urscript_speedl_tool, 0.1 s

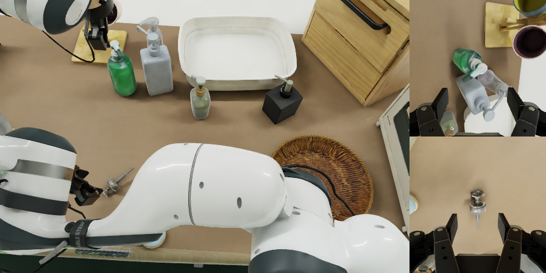R -240 757 321, 29 92 26, -67 0 75, 58. L -211 574 638, -3 93 38, 4 -38 93, 78. Camera 851, 3 86 52, 100 -4 0

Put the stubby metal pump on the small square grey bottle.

speedl(in_tool([-0.002, 0.001, 0.004, 0.00, 0.02, -0.02]), a=5) # right
rq_move(88) # right
speedl(in_tool([0.000, 0.000, 0.000, 0.00, 0.00, 0.00]), a=5) # left
rq_move(27) # left
